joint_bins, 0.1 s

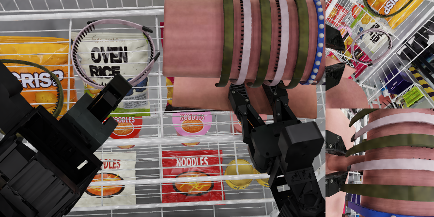R joints -6 -17 32 -72 -22 -12 -13, 589 -131 32, 97 19 -18, 19 -98 0, 26. L joints -15 34 -41 -114 102 0 59, 525 88 118, 70 -22 -67, 38 -69 62, 24. Camera 230 19 772, 37 -1 -93, -2 -100 0

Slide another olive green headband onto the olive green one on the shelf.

128 128 128 128 128 128 128 0 123 128 123 123 123 134 133 68
